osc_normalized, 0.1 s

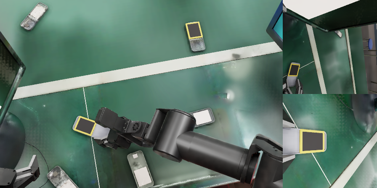R 444 133 19, 36 61 -71, 86 -50 0, 49. L 363 332 272, 79 -22 -57, -28 -96 -1, 107. Camera 134 69 1131, 34 -7 -94, -19 -98 0

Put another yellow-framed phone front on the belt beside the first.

[0.000, 0.000, 0.057, 0.000, 0.000, 0.000, 0.35, 0.000, 0.000, 0.000, 0.000, 0.000, 0.000, -1.00]
